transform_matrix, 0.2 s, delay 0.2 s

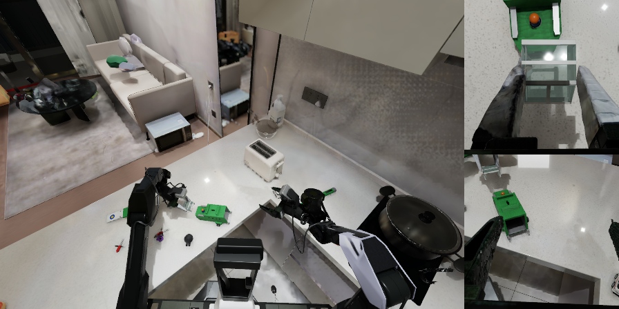R 374 -124 284, 57 77 -29, 82 -57 7, 89. L 431 250 104, -8 -65 -75, -98 20 -7, 44. Camera -50 2 966, 70 3 -72, 4 -100 0
right matrix: 0.114 0.816 0.567 0.374 0.279 -0.574 0.770 -0.124 0.954 0.071 -0.293 0.284; gripper: 0.089
left matrix: -0.197 -0.977 -0.078 0.431 -0.730 0.200 -0.654 0.250 0.655 -0.072 -0.752 0.104; gripper: 0.044

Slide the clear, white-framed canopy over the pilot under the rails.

right matrix: 0.087 0.927 0.364 0.416 0.306 -0.373 0.876 -0.048 0.948 0.035 -0.317 0.189; gripper: 0.088
left matrix: -0.079 -0.994 -0.078 0.431 -0.474 0.106 -0.874 0.261 0.877 -0.032 -0.480 0.064; gripper: 0.030
